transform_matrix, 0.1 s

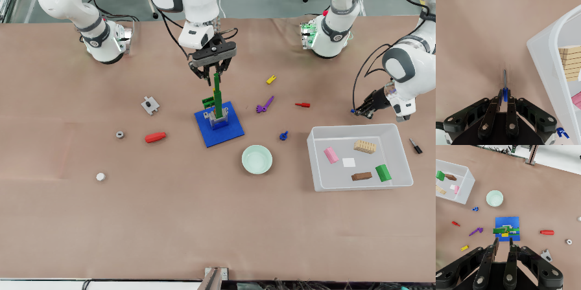R 373 7 299, 24 8 -97, 34 -94 0, 27. L 362 599 37, -11 -23 -97, 89 -45 1, 12. Camera 871 50 1022, -35 -4 -94, 0 100 -4
right matrix: 0.910 0.342 0.236 0.373 0.332 -0.940 0.083 0.007 0.250 0.003 -0.968 0.299; gripper: 0.027
left matrix: 0.442 0.891 -0.107 0.362 0.861 -0.454 -0.228 0.599 -0.251 0.009 -0.968 0.037; gripper: 0.012

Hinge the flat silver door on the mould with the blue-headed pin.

right gripper: 0.026
left matrix: 0.438 0.892 -0.111 0.361 0.862 -0.452 -0.229 0.598 -0.255 0.005 -0.967 0.033; gripper: 0.000
